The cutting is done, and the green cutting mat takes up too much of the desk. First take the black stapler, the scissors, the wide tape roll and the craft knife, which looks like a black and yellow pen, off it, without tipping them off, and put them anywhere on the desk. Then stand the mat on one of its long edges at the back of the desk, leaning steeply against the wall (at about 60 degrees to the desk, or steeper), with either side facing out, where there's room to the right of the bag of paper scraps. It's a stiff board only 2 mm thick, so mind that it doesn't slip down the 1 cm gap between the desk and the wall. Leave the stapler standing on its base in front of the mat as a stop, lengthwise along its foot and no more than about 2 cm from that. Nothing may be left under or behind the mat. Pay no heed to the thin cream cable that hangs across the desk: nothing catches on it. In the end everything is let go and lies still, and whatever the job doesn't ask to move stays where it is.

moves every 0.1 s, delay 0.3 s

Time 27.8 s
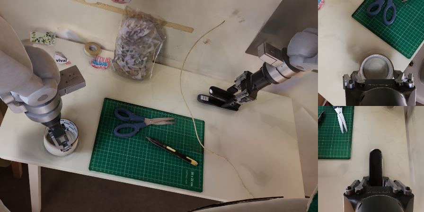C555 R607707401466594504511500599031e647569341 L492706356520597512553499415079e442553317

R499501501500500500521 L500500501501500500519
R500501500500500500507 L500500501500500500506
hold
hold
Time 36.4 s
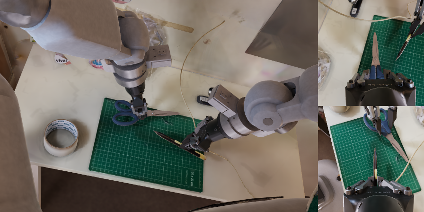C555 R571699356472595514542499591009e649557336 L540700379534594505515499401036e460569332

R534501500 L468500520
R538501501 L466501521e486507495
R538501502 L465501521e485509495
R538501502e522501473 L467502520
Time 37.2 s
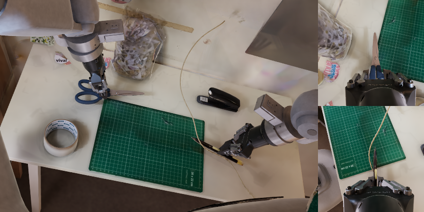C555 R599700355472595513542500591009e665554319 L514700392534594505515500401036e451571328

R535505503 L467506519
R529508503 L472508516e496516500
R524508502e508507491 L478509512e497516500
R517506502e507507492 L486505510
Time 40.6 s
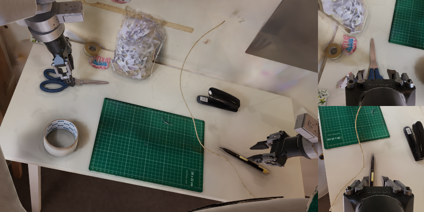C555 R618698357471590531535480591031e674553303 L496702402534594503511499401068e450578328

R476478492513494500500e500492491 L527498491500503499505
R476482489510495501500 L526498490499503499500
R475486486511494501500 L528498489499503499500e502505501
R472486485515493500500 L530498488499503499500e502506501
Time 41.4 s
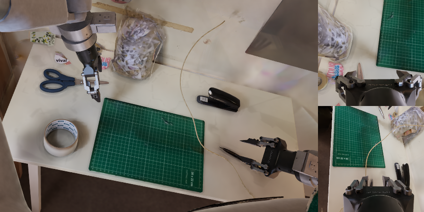C555 R600684349463576554521451584035e675551298 L517702393536593497502496400101e454578330

R480510477508496502500 L525499490499502498500
R477511477512495500500 L526499490499502499500
R482512478509497501500 L527499489500503499500e504509502
R482511479509497501500 L526499489500503499500e502511501
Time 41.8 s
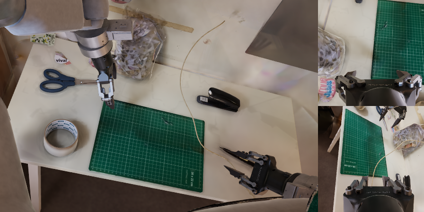C555 R592686342457565563514436575035e680565294 L525702390537593495499494400101e457579332

R479511478513495500500 L527500488499502498500
R483512479509497501500 L525499490499502498500
R484514479509497500500 L526499489499503499500
R479512478513495500500 L527499489499503499500
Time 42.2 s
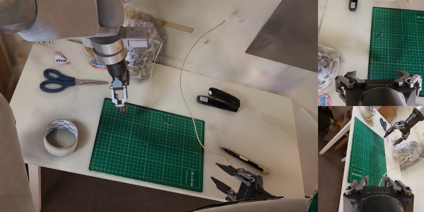C555 R583689333451552570509423563035e685585281 L536702386538592492495494400101e460581333

R484514479509497500500 L526498491499503499500e507511502
R484516483510496500500 L521503492e504515501
R478517485515494500500 L522506492499501498500
R485517488510496500500 L516504494
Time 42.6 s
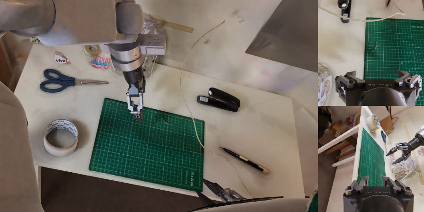C555 R576694324447542573505415552035e684602265 L546702381538592489490492401101e464583334

R489522495509496500500 L508509499
R486524501513494500500e479537478 L503514502
R490526500510496500500e480533480 L503514500
R493520506511497500500 L501512501e499517498
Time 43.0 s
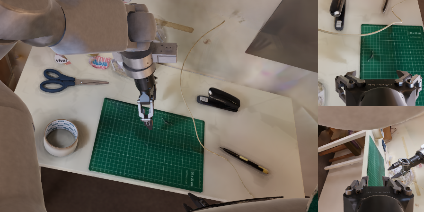C555 R569699320440528575503407537035e679615255 L552705379539591488489492401101e466588335

R490515508513495500500 L500510502e497517497
R491515507511496499500 L500509500
R495510504506498499500 L499504502
R494504505506497500500 L499502502
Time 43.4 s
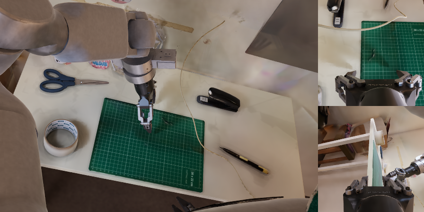C555 R564707321434515574501402521035e672626250 L553711379539591488488492401101e467593335

R492500506507496501500 L500501501
R494501508507497501500 L500502502
R494501506506498500500 L500502502e498510498
R494501505505498500500 Le497510498
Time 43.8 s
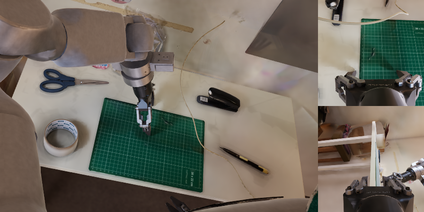C555 R562710323431508572500401511035e668633250 L552712379539591488489491401101e467596334

R495499503504498500500
R496500503504498500500 L499501500
R495499504505498501500 L499502500
R495500504504498501500 L499502500
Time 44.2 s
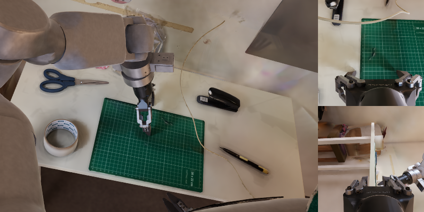C555 R561711325429503571500400504035e666636251 L553713379540591488489492401101e466597334

R496500502 L499502500
R497499500 L499502500
R497498499 L499502500
R497498499 L499502500
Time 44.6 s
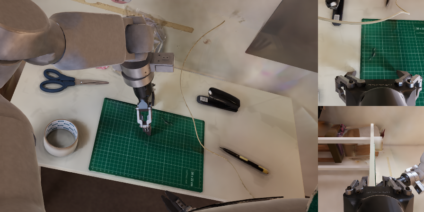C555 R560711326428500569500400500035e665638252 L553713379540591488489492401101e466598334

R497498499 L499502500
R498498500 L499502500
L499502500
L499502500
L499502500
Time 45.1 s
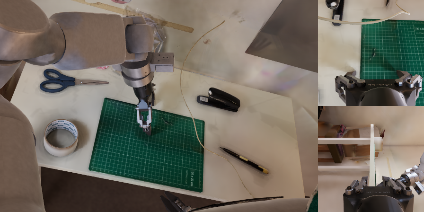C555 R559711326428499569500400500035e665638252 L553713379540591488489492401101e466598334

L499502500
L499502500
L499502500
L499502500
L499501499
L499501498
L499501493
L500500489
L500500484
L500500482
L500500481
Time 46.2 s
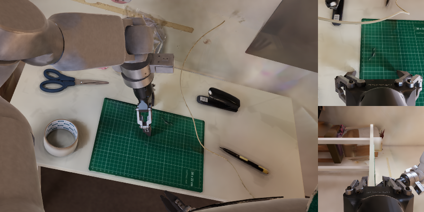C555 R559710326428499569501400499035e665638252 L553713378540591489489492401102e465598333

L501500480e489504496
L502500479e490504496
L502500479
L502500482
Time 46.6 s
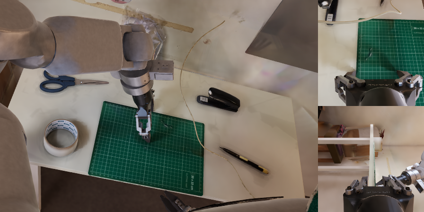C555 R559710326428499569501400499035e665638252 L552713373539591489490493401102e461597332

L502500486
L501498493
L501496498
L501477501
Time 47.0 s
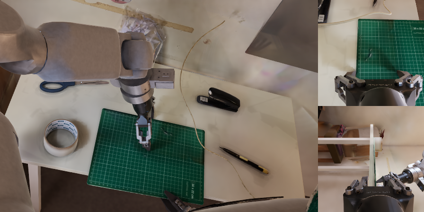C555 R559710326428499569501400499035e665638252 L553713368539591489489493401102e458598331

L501459502
L503453504
L502460500
L501478499
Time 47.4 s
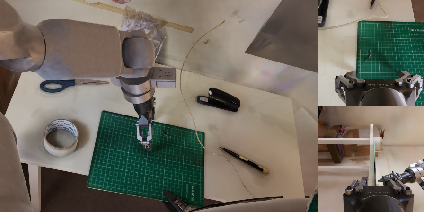C555 R559710326428499569501400499035e665638252 L552706367539591488490491401102e457594331

L502491500e501489501
L501498499e503493501
L501498500
L502498500
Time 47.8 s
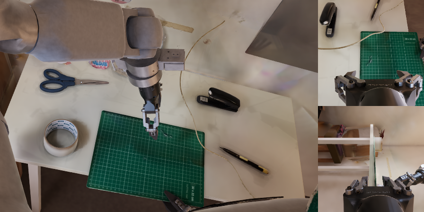C555 R559710326428499569501400499035e665638252 L552696367540591488490491401102e455588331

L501498500
L501498501
hold
hold
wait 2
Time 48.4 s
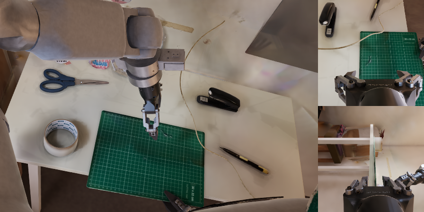C555 R559710326428499569501400499035e665638252 L553696367539591488489492401102e455587331

R500500500500500500464
R500500500500500500464
R500500500500500500475
R500500500500500500495
hold
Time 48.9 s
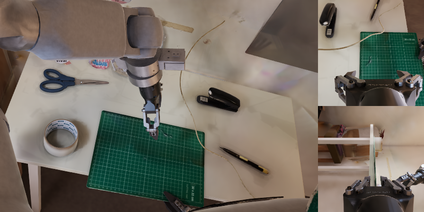C555 R559710326428499569501400499005e665638252 L553695367540591488489492401102e455586331

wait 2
R500494501497500500498 L493495501
R500488501494500501498 L486490502
R501475502488500502498 L471481504
R502466503483500502498 L461474505
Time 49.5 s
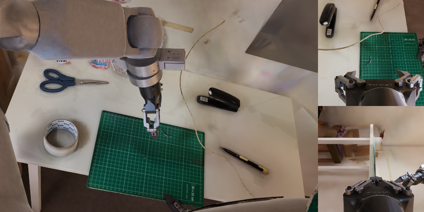C555 R559710326428500569500400501002e667636253 L553695367540591488489492401102e453585330

R505459507482500502498 L456470507e474469485
R507457510482500503498 L456470506e476469484
R509456512482499503498 L456470505
R510454513482499503498 L456471506
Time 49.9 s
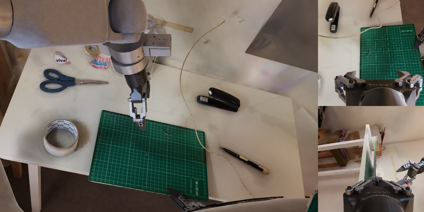C555 R560699328428514568503403523002e675623258 L539685369540591488489492401102e446578325

R513452517483499502498 L456470506
R514449519484498503498 L456470506
R516450521484498503498 L457470506
R517452521484497502498 L457471507
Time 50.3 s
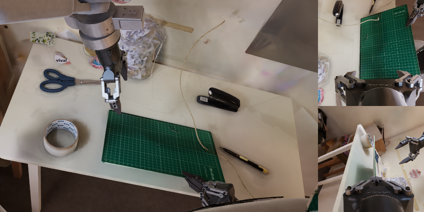C555 R566683334428531563506413550002e683595274 L522672371540591488489492401102e436568318

R512462517489497500498e465408554 L466478507
R509473513494498499498e469437530 L476485506
R503488504497499500498 L488494501
R501495502 L493498502
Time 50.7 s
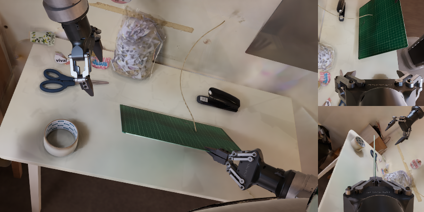C555 R573665343427542554508427568002e679562296 L506661373540591488489492401102e430563311

L497501500
L497501500
L497501500
L497501500
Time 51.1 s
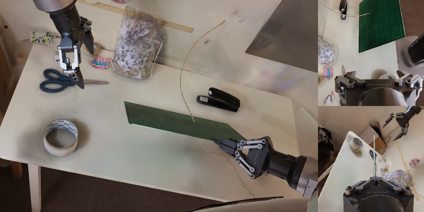C555 R574663344426544552507429570002e673550301 L504659373540591488489492401102e428562309

hold
hold
hold
hold
hold
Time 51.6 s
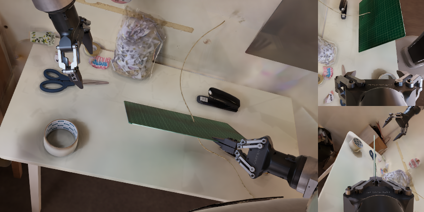C555 R574662344426543552508429570002e672547302 L503659373540591488489492401102e428562309

R504496505498500500498
R508492510496500501498
R519484521491500500498
R528478530487500500498
R533472538488500499498
R534471540487500499498
R534471541487499499498e473471494
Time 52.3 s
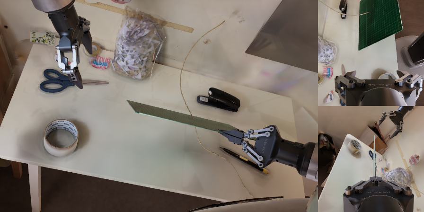C555 R579656350425548545510441580002e663536303 L503659373540591488489492401102e428562309

R534473541487499499498e502491479
R529477541490500501498
R525482540493501501498
R524490535493500500498e513514503
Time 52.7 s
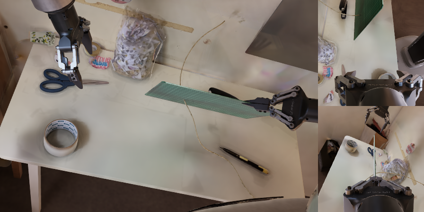C555 R591646364425557533510460591002e652522303 L503659373540591488489492401102e428562309

R523495533492500500498e522523501
R522494537493501501498
R521495537493501501498
R515497524496501500498e521525500
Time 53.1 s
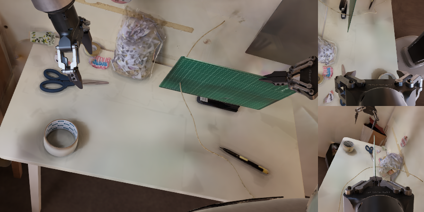C555 R599641378424560526511472596002e656526302 L503659373540591488489492401102e428562309

R516498524496500500498e525530499
R515494529494500503498
R521493538494501502498
R516498524496501500498e504518513
